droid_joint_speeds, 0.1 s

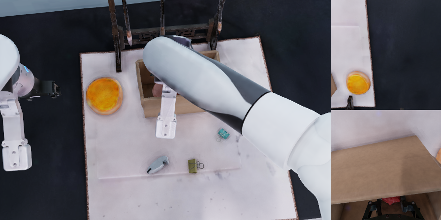R joints 91 -6 -118 -40 -12 -28 54, 592 19 104, 33 0 -94, 12 99 4, 35. L joints -107 50 113 -82 24 -50 -56, 513 297 198, 22 0 -97, -5 100 -1, 44. Camera 170 48 999, 35 -1 -94, -4 -100 0

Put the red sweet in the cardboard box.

[-0.14, -0.05, -0.01, 0.14, -0.11, -0.01, -0.09, 1.00, 0.00, 0.00, 0.00, 0.00, 0.00, 0.00, 0.00, 0.37]
